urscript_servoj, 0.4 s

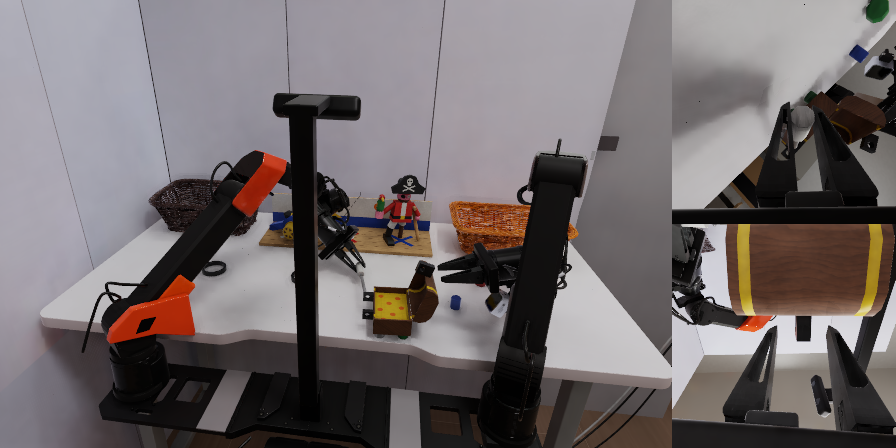R joints -20 114 -43 86 63 19, 151 -224 116, -11 98 -19, -99 -10 2, 35. L joints -36 141 -116 54 -52 -39, 297 -51 33, -41 -71 -58, 17 -68 71, 15. Camera -556 -117 520, 90 13 -41, 14 -99 1
servoj([-0.3514, 1.9865, -0.7492, 1.5037, 1.0924, 0.3375]) # right
rq_move(158) # right
servoj([-0.6365, 2.4695, -2.0301, 0.9395, -0.9143, -0.6805]) # left
rq_move(215) # left

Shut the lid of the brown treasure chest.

servoj([-0.3204, 1.9383, -0.7084, 1.4595, 1.1519, 0.3970]) # right
rq_move(160) # right
rq_move(255) # left
